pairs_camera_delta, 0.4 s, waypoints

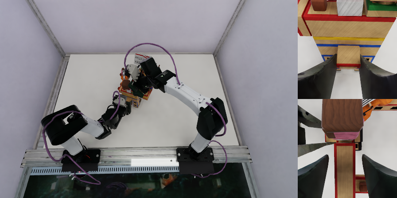R -68 -50 867, -70 10 71, 35 -81 46, 53. L -119 9 939, 34 -77 54, 94 31 -15, 31. Camera 928, 2 -48 -88

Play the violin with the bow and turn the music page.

R: position x=+43 y=-19 z=-74 rotation rx=-2.6 ry=+8.8 rz=+21.7 grip=+1 | L: position x=+0 y=+0 z=+0 rotation rx=+0.0 ry=-0.1 rz=-0.1 grip=-31
